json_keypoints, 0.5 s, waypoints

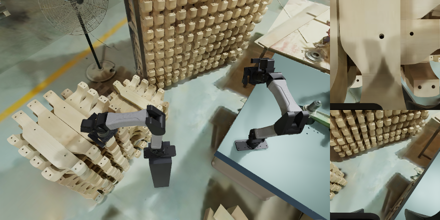R 332 -299 234, 74 -2 -67, -2 -100 1, 74. L 46 571 140, 26 24 -93, 76 -64 4, 72. Camera -394 301 1109, 54 -5 -84, -9 -100 1
{"right": {"points": [243.0, -296.5, 314.0, 332.8, -252.2, 232.9, 331.2, -346.2, 234.3]}, "left": {"points": [15.2, 541.8, 252.0, 81.6, 541.2, 141.9, 11.0, 600.8, 137.8]}}

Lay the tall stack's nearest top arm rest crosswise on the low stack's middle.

{"right": {"points": [243.1, -296.5, 313.9, 332.7, -252.3, 232.6, 331.1, -346.2, 234.0]}, "left": {"points": [17.3, 545.7, 253.0, 61.6, 567.7, 142.0, 31.9, 592.1, 141.7]}}
